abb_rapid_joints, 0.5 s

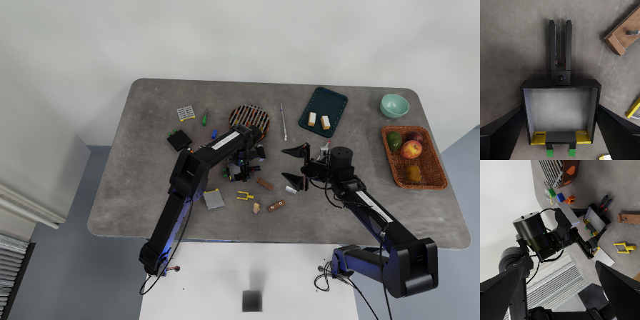R joints 11 68 38 4 -47 92, 307 -114 192, 46 81 -36, -49 -11 -86, 87. L joints -37 135 113 -67 0 43, 367 38 15, -2 2 -100, -99 -17 1, 76. Camera -126 47 979, 49 -1 -87, 1 -100 2
T_ROB_R: MoveAbsJ [11.1,68.1,38.2,4.3,-47.1,91.8], vmax, fine, tool0;
T_ROB_R: g_MoveTo 86.8;
T_ROB_L: MoveAbsJ [-36.8,135.4,112.6,-67.2,-0.3,43.0], vmax, fine, tool0;
T_ROB_L: g_MoveTo 76.0;

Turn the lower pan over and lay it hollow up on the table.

T_ROB_R: g_MoveTo 87.6;
T_ROB_L: MoveAbsJ [-36.8,135.3,112.3,-66.8,-0.3,43.1], vmax, fine, tool0;
T_ROB_L: g_MoveTo 87.6;
